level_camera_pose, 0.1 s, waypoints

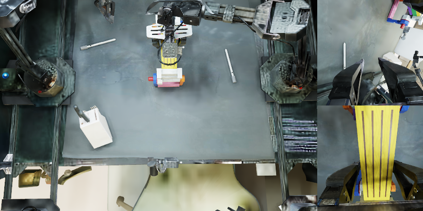R 28 921 394, 1 98 -18, -100 1 -2, 62. L -188 891 487, 25 75 -61, 41 -66 -63, 30. Camera 1039, -1 98 18, 100 1 0
R507730348501598482400501498062 L453723372525575439541434437030

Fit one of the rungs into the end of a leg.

R507730348501598482400501498063 L448728369513586451541450423029
